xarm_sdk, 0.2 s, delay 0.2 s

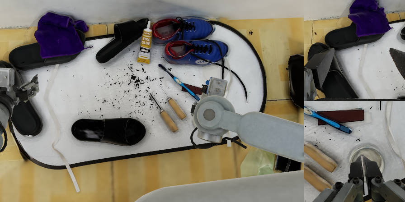R 338 -147 69, 24 -9 -97, -36 -93 0, 5. L 468 355 219, 70 -12 -71, -17 -98 -1, 77. Camera 104 45 1203, 24 -3 -97, -12 -99 0
right.set_servo_cartesian([337.8, -147.4, 69.4, 180.0, -14.8, -21.2])
right.set_gripper_position(38)
left.set_servo_cartesian([467.6, 355.2, 219.4, -179.6, -44.8, -10.3])
left.set_gripper_position(646)

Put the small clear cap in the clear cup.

right.set_servo_cartesian([324.6, -152.4, 28.7, 180.0, -15.1, -20.1])
right.set_gripper_position(0)
left.set_servo_cartesian([467.5, 354.9, 219.5, -179.5, -44.8, -10.3])
left.set_gripper_position(655)
